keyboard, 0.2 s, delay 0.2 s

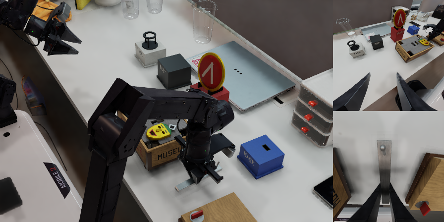R 75 848 709, 0 100 0, 55 0 -83, 17. L -270 690 1080, 85 53 4, 5 0 -100, 59. Camera 890, 0 66 75, 100 0 0

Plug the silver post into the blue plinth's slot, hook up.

R> d1 r1 w1 i1 l1 x17
